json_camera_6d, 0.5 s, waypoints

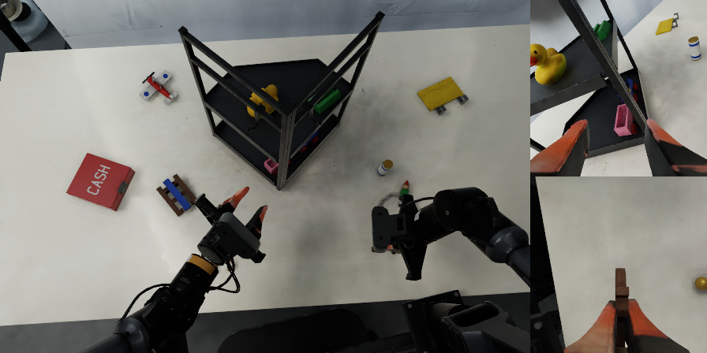R 260 142 776, -18 43 89, 9 -89 45, 8. L -25 49 718, 53 -66 53, 67 71 23, 45. Camera 874, -1 -31 -95
{"right": {"position": [0.260, 0.142, 0.776], "rotation": [-0.980, -0.155, -0.121, 0.086, -0.890, 0.447], "gripper": 0.008}, "left": {"position": [-0.025, 0.049, 0.718], "rotation": [0.528, -0.235, -0.816, 0.666, 0.711, 0.226], "gripper": 0.045}}

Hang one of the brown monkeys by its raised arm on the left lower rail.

{"right": {"position": [0.218, 0.138, 0.770], "rotation": [-0.849, -0.528, 0.000, 0.415, -0.668, 0.618], "gripper": 0.000}, "left": {"position": [-0.003, 0.107, 0.701], "rotation": [0.716, -0.131, -0.685, 0.509, 0.770, 0.384], "gripper": 0.044}}
